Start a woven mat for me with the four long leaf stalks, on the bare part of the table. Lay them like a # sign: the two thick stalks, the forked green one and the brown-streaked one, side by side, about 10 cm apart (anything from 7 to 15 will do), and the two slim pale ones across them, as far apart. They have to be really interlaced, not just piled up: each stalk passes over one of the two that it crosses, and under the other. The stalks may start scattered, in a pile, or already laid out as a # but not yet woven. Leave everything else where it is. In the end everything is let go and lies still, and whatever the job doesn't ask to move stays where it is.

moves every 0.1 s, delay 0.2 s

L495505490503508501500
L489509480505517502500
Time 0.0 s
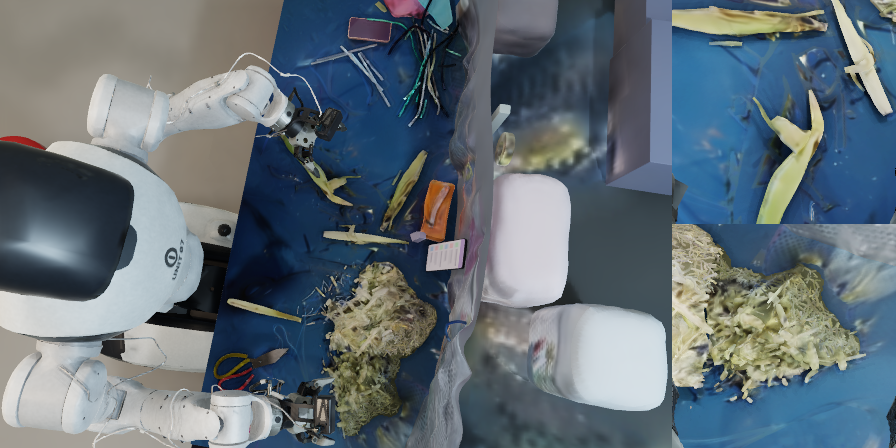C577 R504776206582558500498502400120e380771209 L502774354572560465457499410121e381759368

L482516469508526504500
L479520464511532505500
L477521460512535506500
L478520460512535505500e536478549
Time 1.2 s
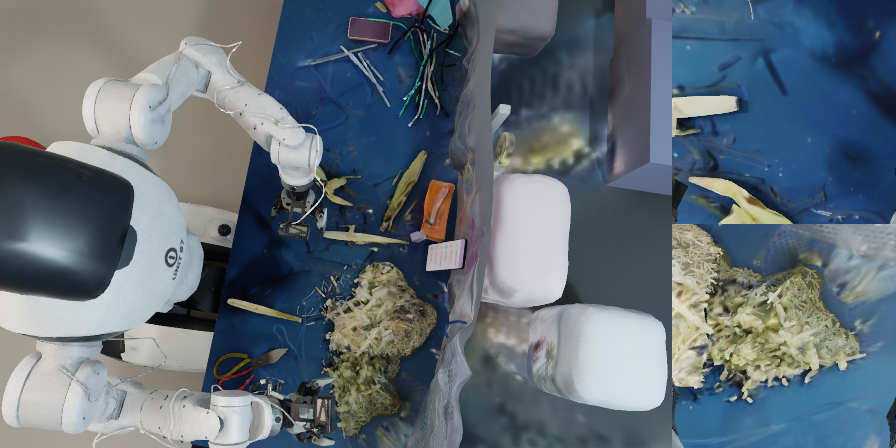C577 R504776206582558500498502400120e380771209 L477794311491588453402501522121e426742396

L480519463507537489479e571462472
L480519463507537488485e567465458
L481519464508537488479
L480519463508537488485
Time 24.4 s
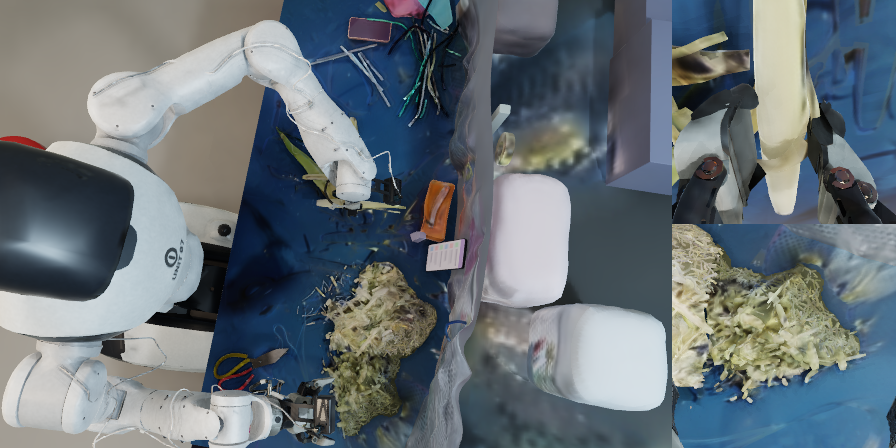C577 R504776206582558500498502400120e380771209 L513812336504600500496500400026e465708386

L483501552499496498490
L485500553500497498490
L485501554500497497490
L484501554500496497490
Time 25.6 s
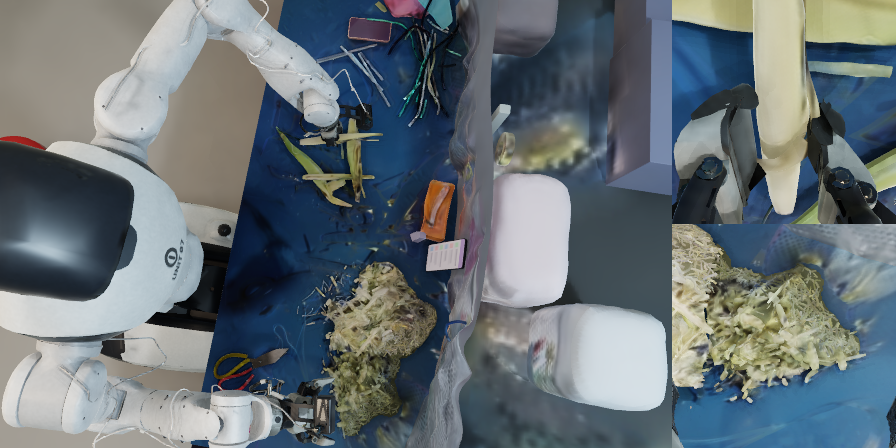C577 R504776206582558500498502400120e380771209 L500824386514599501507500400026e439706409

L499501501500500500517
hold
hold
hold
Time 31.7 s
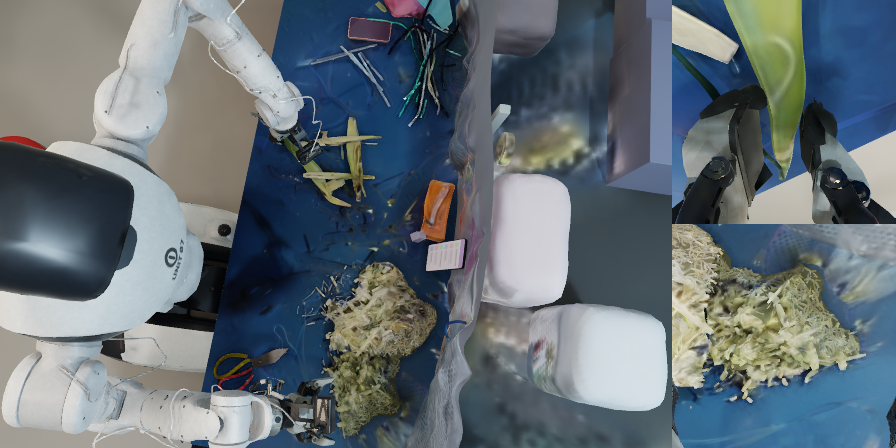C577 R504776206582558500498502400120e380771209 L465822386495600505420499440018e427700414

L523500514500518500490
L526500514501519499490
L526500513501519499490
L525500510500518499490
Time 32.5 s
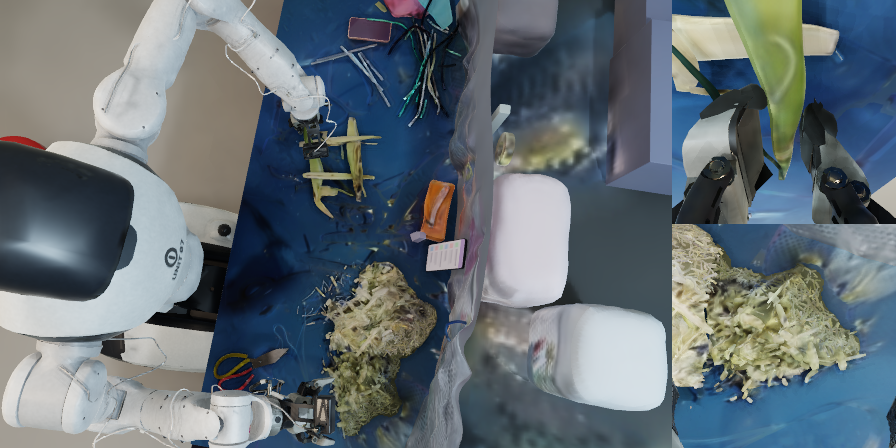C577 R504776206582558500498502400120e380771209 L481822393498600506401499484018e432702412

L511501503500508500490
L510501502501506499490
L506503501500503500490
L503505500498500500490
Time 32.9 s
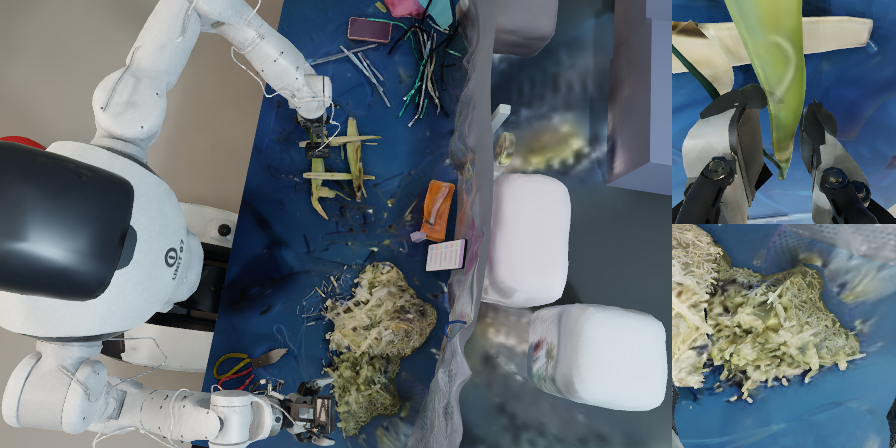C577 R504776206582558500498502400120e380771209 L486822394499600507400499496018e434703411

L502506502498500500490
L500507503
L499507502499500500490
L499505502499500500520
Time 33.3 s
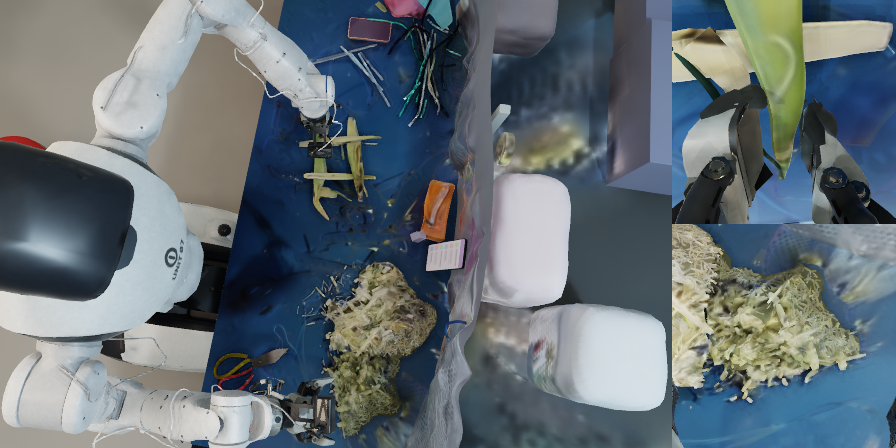C577 R504776206582558500498502400120e380771209 L488824394499600504400500498018e435703410

L498502502500500501520
L498501502500500501516
hold
hold
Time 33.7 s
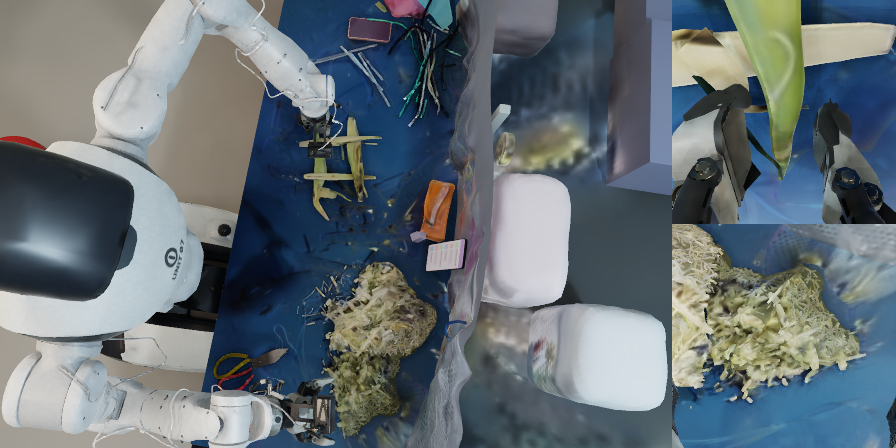C577 R504776206582558500498502400120e380771209 L487825394499600503400499498034e436704410

hold
hold
hold
hold
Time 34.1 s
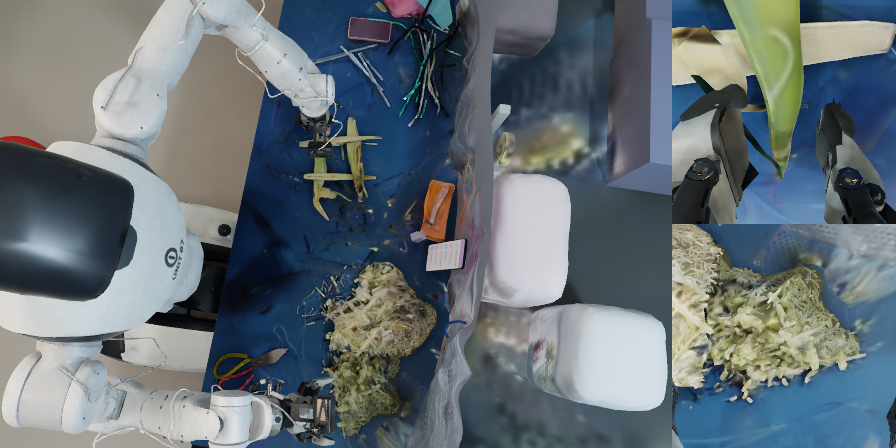C577 R504776206582558500498502400120e380771209 L487825395499600503400499498036e435703410

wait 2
L500489500
L500478499
L504463502
L505455505
L507454514
L508456519
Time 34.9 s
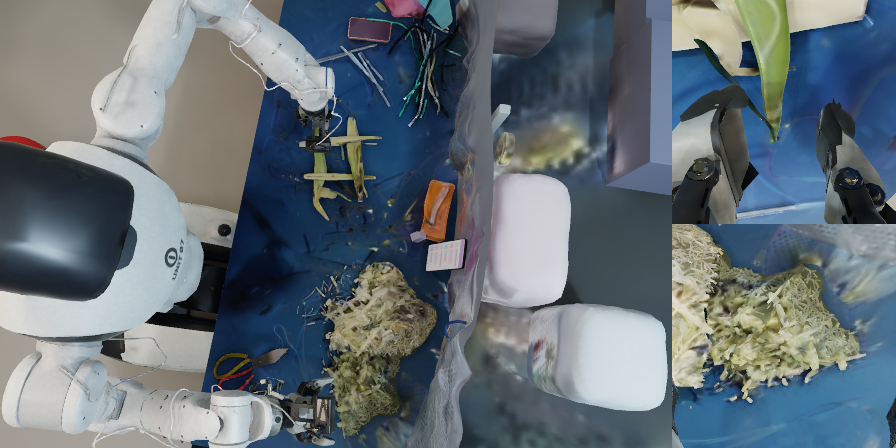C577 R504776206582558500498502400120e380771209 L486815396497600503400497498036e431700412

L508464519
L507471515
L505484507
L501494502
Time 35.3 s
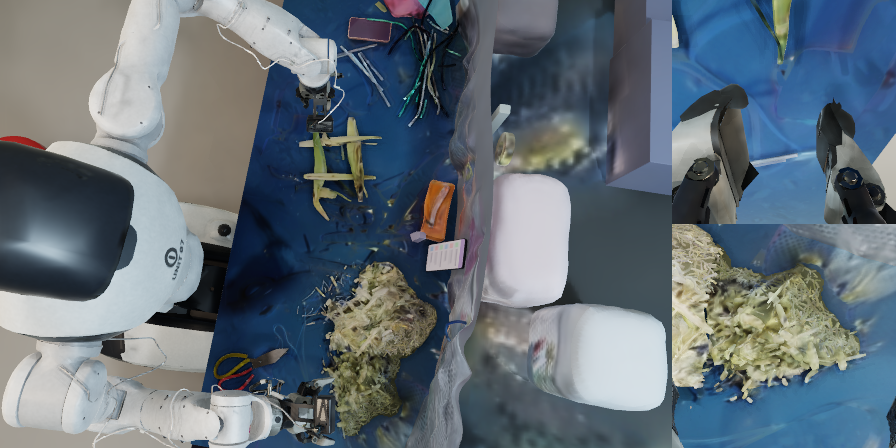C577 R504776206582558500498502400120e380771209 L488800403499600503400499498036e423696415

hold
hold
hold
hold
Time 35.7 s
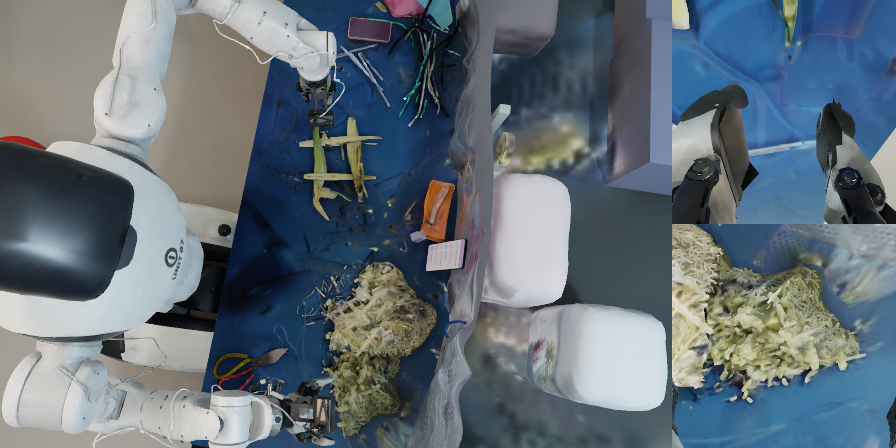C577 R504776206582558500498502400120e380771209 L489797405500600503400500497036e421695415

hold
hold
hold
hold
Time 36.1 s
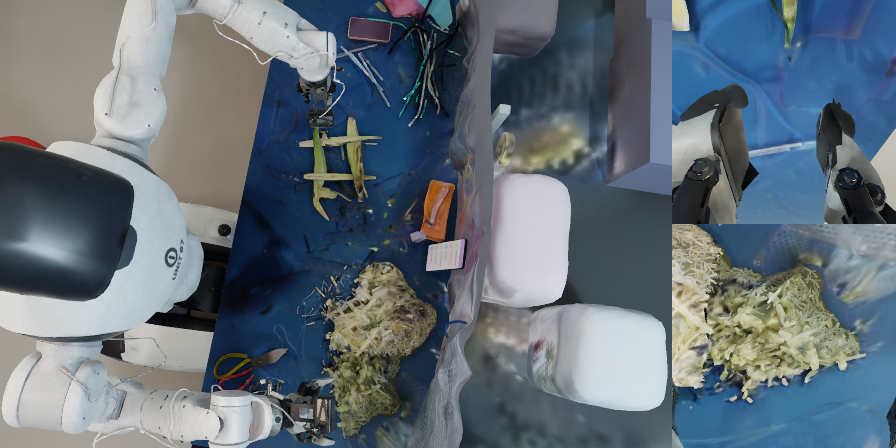C577 R504776206582558500498502400120e380771209 L489797404500600503400500497036e421695415

hold
hold
hold
hold
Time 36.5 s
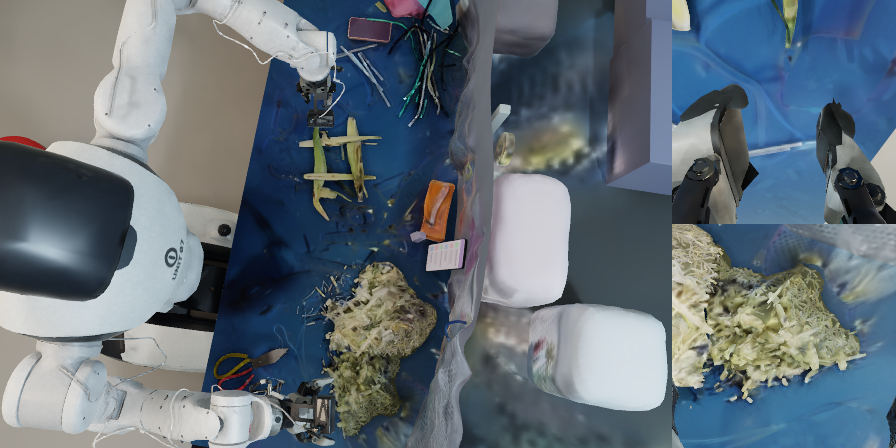C577 R504776206582558500498502400120e380771209 L489797404500600503400500497036e421695415

hold
hold
hold
hold
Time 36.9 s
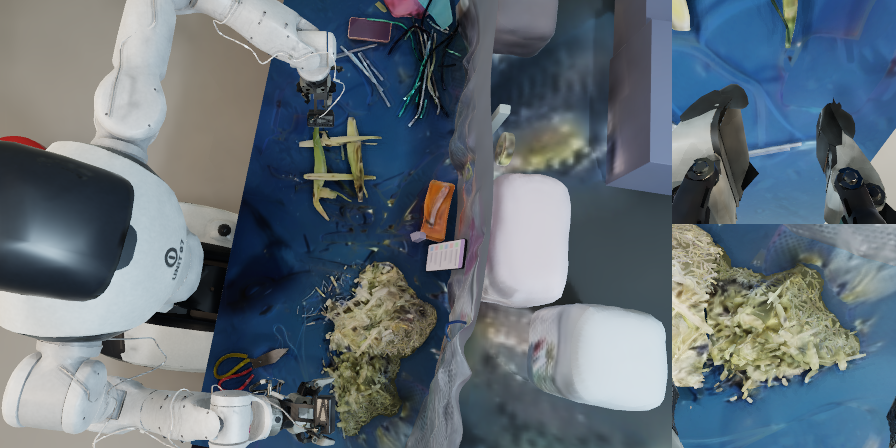C577 R504776206582558500498502400120e380771209 L489797404500600503400500497036e421695415

hold
hold
hold
hold
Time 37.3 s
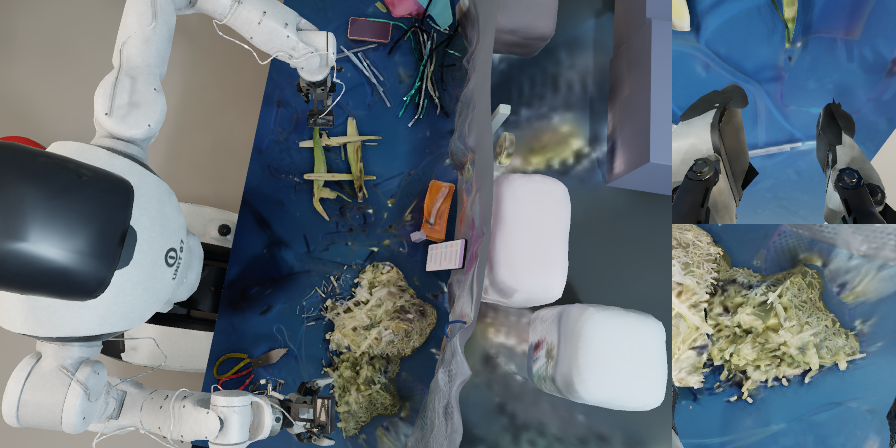C577 R504776206582558500498502400120e380771209 L489797404500600503400500497036e421695415

done
